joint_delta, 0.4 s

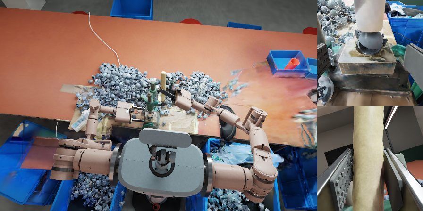R joints -32 76 6 -60 23 -53 63, 481 34 338, 12 90 41, 95 1 -31, 29. L joints -102 -91 83 -85 -73 93 83, 427 162 75, 8 -97 -25, -100 -9 1, 82. Camera -146 12 1259, 49 3 -87, 11 -99 2

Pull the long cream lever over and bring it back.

R502496493491536548573489
